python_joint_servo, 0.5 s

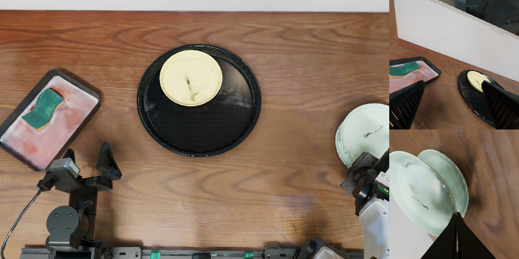R joints -33 69 25 -13 -2 91, 234 -402 63, 48 -30 -83, -67 48 -56, 2. L joints -2 0 1 -6 -4 -20, 240 259 186, 99 6 -9, 8 -94 33, 92. Camera 49 17 885, 33 1 -94, 1 -100 0
right.servo_j([-0.584, 1.200, 0.443, -0.219, -0.035, 1.589])
right.gripper.move(0.002)
left.servo_j([-0.029, 0.000, 0.024, -0.112, -0.062, -0.343])
left.gripper.move(0.092)

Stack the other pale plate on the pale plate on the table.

right.servo_j([-0.590, 1.195, 0.433, -0.223, -0.013, 1.578])
right.gripper.move(0.000)
